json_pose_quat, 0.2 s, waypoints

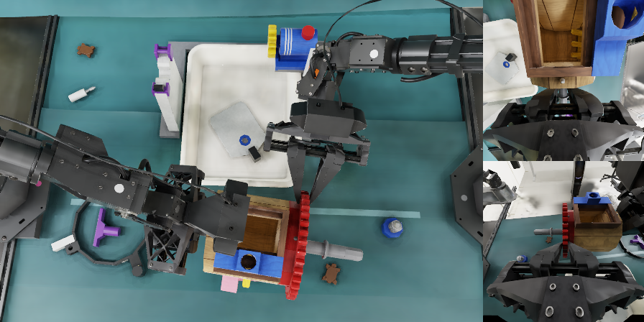R -26 -85 150, -86 11 -50, 13 99 0, 12. L -77 83 110, -4 -26 -96, -99 14 0, 18. Camera -176 0 785, 30 2 -95, 3 -100 -1
{"right": {"position": [-0.026, -0.085, 0.150], "rotation": [0.500, -0.056, -0.864, -0.033], "gripper": 0.012}, "left": {"position": [-0.077, 0.083, 0.110], "rotation": [0.102, 0.651, -0.747, 0.087], "gripper": 0.018}}

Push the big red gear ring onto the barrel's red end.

{"right": {"position": [-0.025, -0.083, 0.151], "rotation": [0.500, -0.058, -0.863, -0.034], "gripper": 0.000}, "left": {"rotation": [0.103, 0.650, -0.748, 0.087], "gripper": 0.009}}
